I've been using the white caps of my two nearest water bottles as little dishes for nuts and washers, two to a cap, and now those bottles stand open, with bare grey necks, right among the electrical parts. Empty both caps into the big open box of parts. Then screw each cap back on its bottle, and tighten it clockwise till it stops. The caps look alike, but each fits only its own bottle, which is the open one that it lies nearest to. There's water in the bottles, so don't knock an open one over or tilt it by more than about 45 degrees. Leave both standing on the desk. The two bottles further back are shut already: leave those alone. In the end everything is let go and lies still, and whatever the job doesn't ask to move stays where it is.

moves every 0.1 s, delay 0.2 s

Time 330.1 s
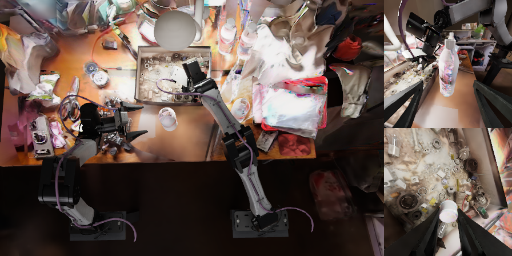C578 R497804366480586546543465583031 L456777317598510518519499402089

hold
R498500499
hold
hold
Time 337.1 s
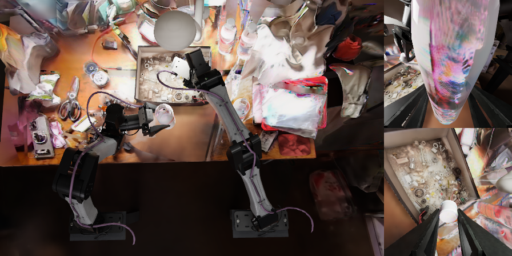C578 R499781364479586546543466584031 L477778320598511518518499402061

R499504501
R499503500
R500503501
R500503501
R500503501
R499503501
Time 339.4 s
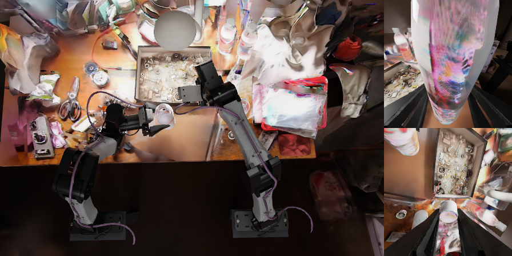C578 R508763341481590539484458589031 L477778320598512518519498402061

R508472461501480493490 L509499505503499501490
R509470459501478492490 L518498509507498503490
R507474464500481493490 L519499509507498503490
R508473462501481493490 L529502508509499505490
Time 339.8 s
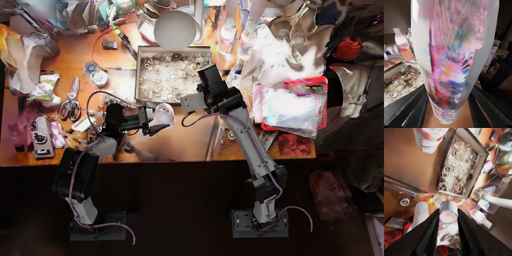C578 R511756333481591538466458584031 L477778321597512520520499402061

R508471462501480493490 L536507508510499507490
R508471464502481494490 L537509509510499507490
R509467463502481494490 L541512507510499508490
R509467464503482494490 L540518504509499509490
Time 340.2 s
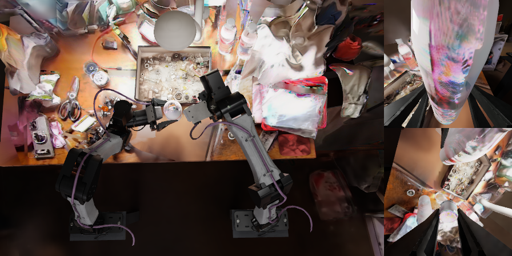C578 R513750325482592535448461576031 L486773324597512522520512403061

R509468465503483494490 L538520503508498509490
R508474469502485495490 L532519503506499507490
R508478473502488496490 L526518502505499506490
R507481477502490496490 L521517502504499505490
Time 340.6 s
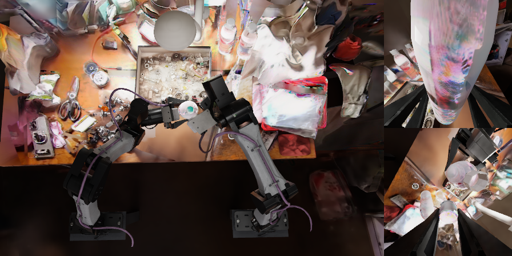C578 R514743318481592534435462566031 L499772325596515522518526405061

R506483479502491497490 L519516500504500505490
R505482481502492498490 L518515499503500504490
R505483483502493499490 L518514497502501504490
R505484484502494499490 L516514497502501503490
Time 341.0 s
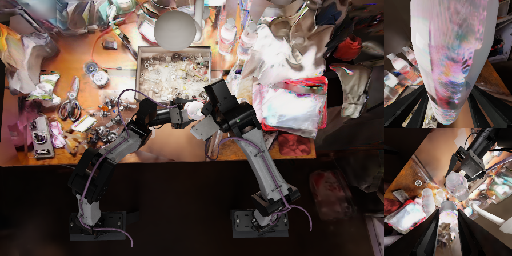C578 R515740314482593533428465560031 L504773325596517524518532407061

R504485484502495499490 L514514498501501503490
R504485484502495499490 L513515499501501503490
R504484484502495499490 L514515498
R504485485502496500490 L512514498501501502490
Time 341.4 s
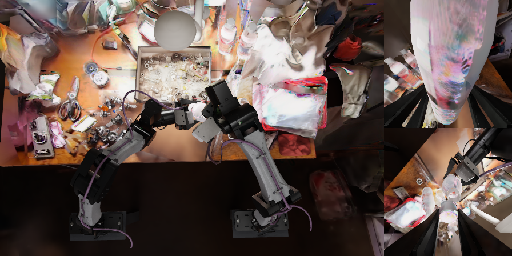C578 R516738312482593533425465556031 L508773324595518524516535408061

R504487486502497500490 L509514498
R504490487 L506514499
R503491488 L505513500
R503492489 L505513500
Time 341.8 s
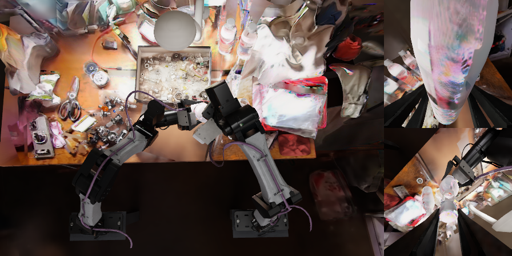C578 R516736311482592533423465554031 L510773324595518524516537408061

R503493489 L505513500
R503494491 L505511499
R503497493 L504506498
R501501497 L503499499
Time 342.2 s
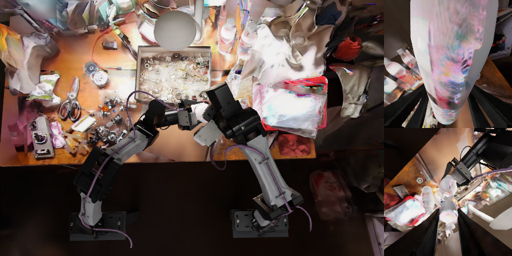C578 R516734310481592535423464552031 L510776324595520523515536408061

R500504500 L501496500
R499504501 L500495501
R499504502 L500496501
R499503502 L500496501
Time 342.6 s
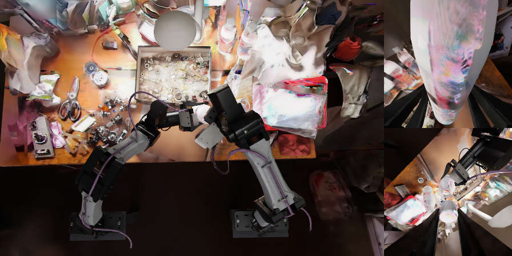C578 R517733308481592535423464552031 L511778324595521523514536408061

R499502502 L500497501
R499502502 L500498500
R499502502
R499502502
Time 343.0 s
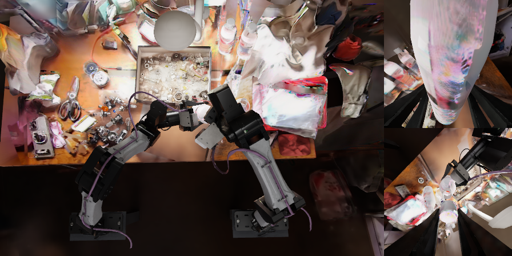C578 R517733308481592534423464552031 L511777324595520523515537408061

R499502502
R499502502
hold
hold
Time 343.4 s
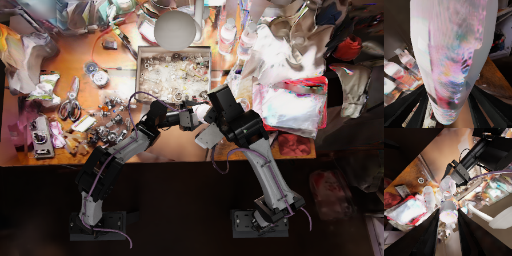C578 R517734308481592534422465552031 L511777324595520523515537408061

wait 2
R498506504501501500490
R495513508503501500490
R494518508504502500490
R493514507506502501490
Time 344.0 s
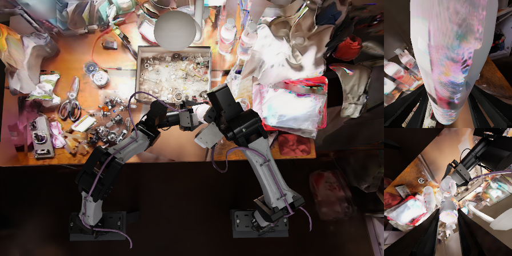C578 R517736309482593533422466553031 L511777324595520523515537408061

R495502504508502503490
R497496502507502504490
R498498501505501503490
R497501502503501503490
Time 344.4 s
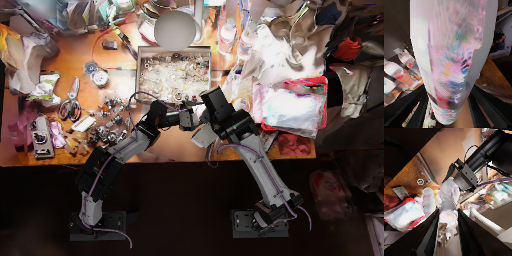C578 R515744310484592535421467552031 L511777324595520523515537408061

R496502501502501503490
R497501501502501503490
R497501500502501503490
R497500500502501503490
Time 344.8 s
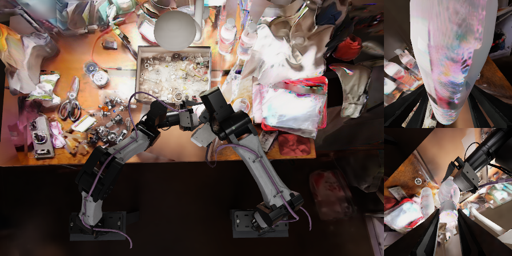C578 R515747312484592536421467552031 L511777324595519523515537408061

R496503501500508506490
R496506502498515508490
R495509502496519510490
R495509502496520511490 L501497499
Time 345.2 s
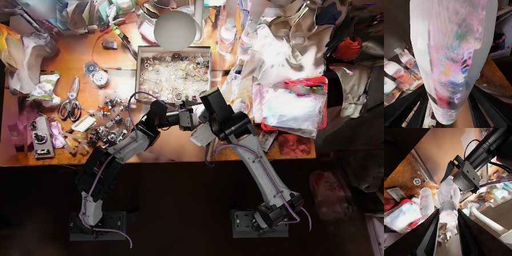C578 R515748313484592537424465555031 L511777324595520524515537408061

R495509502496519510490 L502495499
R495510502496519510490 L503493499
R495512502495519510490 L503493498502501498490
R495513502495519510490 L503493498502502498490
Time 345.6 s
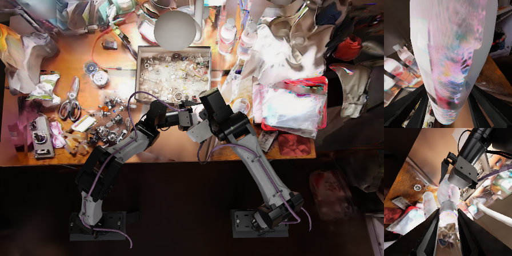C578 R514750314484591538438461568031 L510779324595522524515535408061

R495512502493526513490 L503492498502502498490
R495510502491533516490 L503491498502502498490
R495509501490539519490 L503490498503502498490
R495509501489542520490 L503490498503502498490
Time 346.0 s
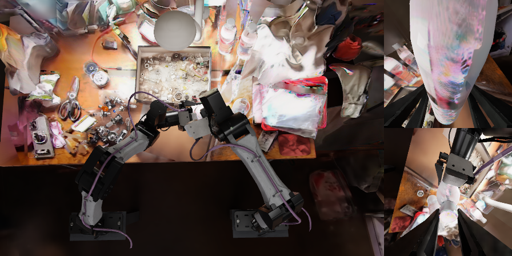C578 R514751314484591539457459580031 L510779325594522524516535408061

R495509501489544521490 L503491498503502498490
R495509501489545521490 L503491498503502498490
R495509502489546522490 L503491498503502498490
R495509502489547522490 L503492498503502498490
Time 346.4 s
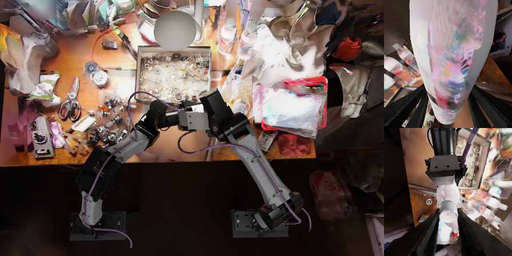C578 R514751314484591538497461592031 L510779325594522524516534407061

R495509502489547522490 L503492498502502499490
R496509503489547521490 L503492498502501499490
R496509503489547521490 L503492498
R496509504489548521490 L503493498
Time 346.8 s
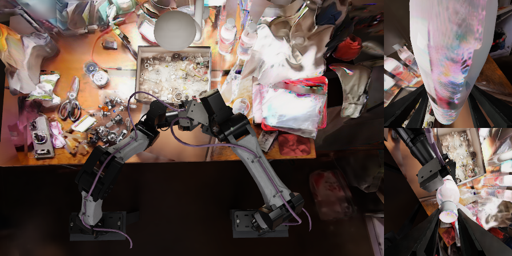C578 R514751313484591538541472586031 L510779325595522524516535408061

R496509505489549521490 L503493499
R496509505489549522490 L502494499
R500500500500500500490 L502492504503498498490
R500500500500500500490 L501490510504494498490
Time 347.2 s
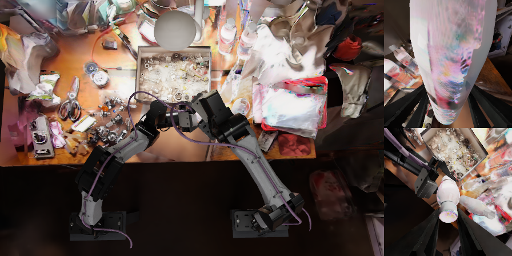C578 R514751310485592535573487567031 L511780321596523518510532406061

R500500502 L500489513505493498490
R499502502 L499492511503494499490
R499503502 L498494510503495499490
R499503502 L498495509502495500490
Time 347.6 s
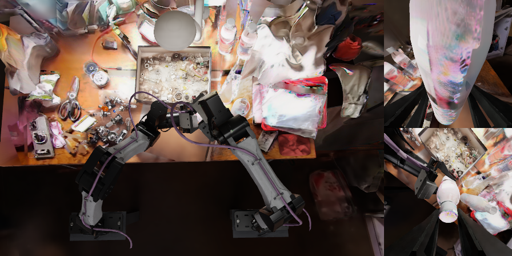C578 R515750310485592536573486567031 L511779322596521519511534407061

R499504501498502502490 L497496508502496500490
R499505501498502502490 L497496507501497500490
R498505500497503502490 L498497506501497500490
R498505500497503502490 L498497505
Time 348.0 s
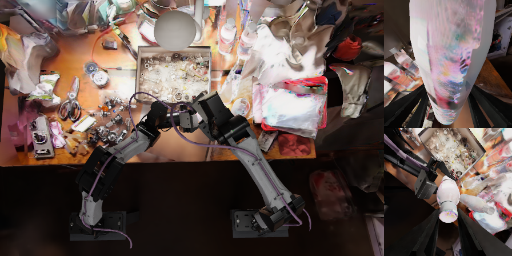C578 R515750311486592537572484568031 L512778323596520521513536407061

R499501497497503502490 L498498505
R501498495496503502490 L498498504
R502493493496504502490 L498499503
R502490491496504503490 L497501501
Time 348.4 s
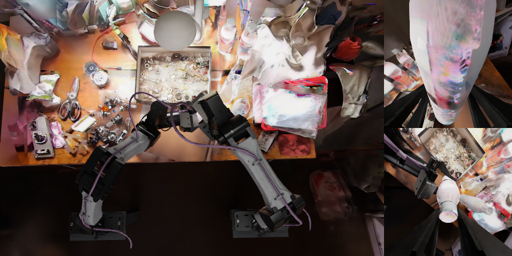C578 R515749311486592538571483568031 L512777323596520522513536408061

R501494492495504503490 L496505501
R501498493495504503490 L495510501497499502490
R500501493495504503490 L495513501497499503490
R500502494495504503490 L496514500497499503490
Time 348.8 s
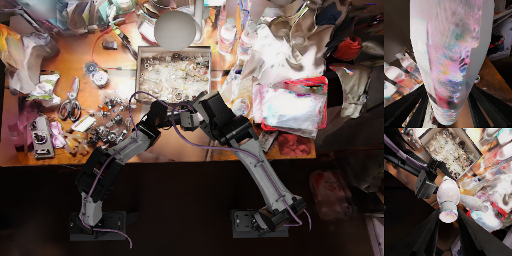C578 R516746310486591539571482568031 L513774323596517522514538409061

R500503494495504503490 L497514500497499503490
R500502494495504503490 L497514500497499503490
R500503494495504503490 L497513499497499503490
R499502493495503503490 L497513500497499503490
R499502494496503503490 L497513500497499503490
R498501495496502502490 L497512501497499502490
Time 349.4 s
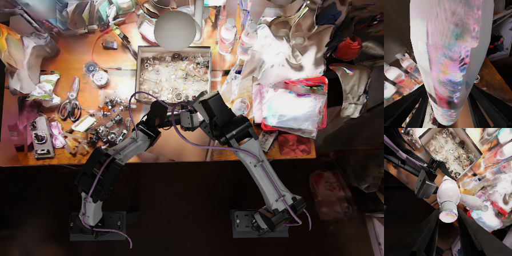C578 R516746310486591538572483568031 L513774323596517521513538409061

R498500496497502502490 L497510502498498502490
R498499497 L497509503498497502490
R498499498 L497508504499497502490
R498498498 L497507505499497502490
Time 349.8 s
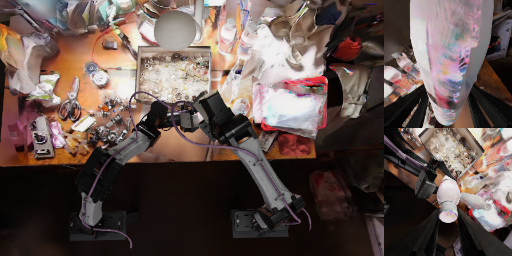C578 R515747310486592536573485567031 L513775322596518519512536408061

R498498499 L497507505499497502490
R499498499 L497507505499497502490
R499498499 L497506505499497502490
R498498499 L497506505499497502490
R498498499 L497506505499497502490
R499498499 L498506505499497501490
R499498500 L498506505499497501490
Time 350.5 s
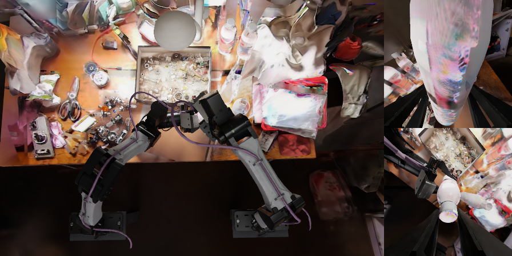C578 R516747309486593535574486566031 L513775321596518519511537408061

R499498500 L498506505499497501490
R499498499 L498506504499497501490
R499498499 L498506505499497501490
R499498499 L498505504499497501490
R500498499501499501514 L498505504499497501490
R500498499501499501511 L498505504499497501490
R500498499501499501510 L498506504498498501490
